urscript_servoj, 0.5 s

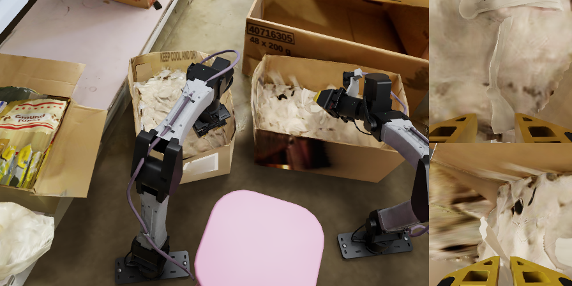R joints 1 78 47 -3 -37 42, 377 -201 192, 66 61 -43, 3 -60 -80, 5. L joints -31 110 105 -81 -2 -53, 326 122 162, 7 1 -100, 39 -92 2, 26. Camera -310 177 1145, 51 -6 -86, -11 -99 0
servoj([0.0137, 1.3548, 0.8215, -0.0444, -0.6372, 0.7263]) # right
rq_move(240) # right
servoj([-0.5386, 1.9208, 1.8247, -1.4143, -0.0357, -0.9322]) # left
rq_move(185) # left

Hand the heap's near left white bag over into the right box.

servoj([-0.0052, 1.3303, 0.8027, -0.0344, -0.6292, 0.7102]) # right
rq_move(255) # right
servoj([-0.5291, 1.9366, 1.8455, -1.4240, -0.0253, -0.9502]) # left
rq_move(183) # left
